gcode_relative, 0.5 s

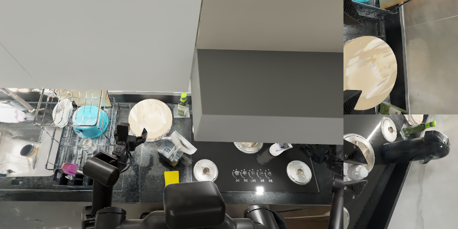R 409 -553 229, 70 50 -51, 57 -82 -1, 29. L 476 226 210, 80 -12 -59, -15 -99 0, 103. Camera 36 54 1279, 43 -1 -90, -1 -100 1

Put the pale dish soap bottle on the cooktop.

T1 G91 G1 X-0.3 Y0.0 Z-12.9 A-0.1 B-0.1 C0.1 S0.0
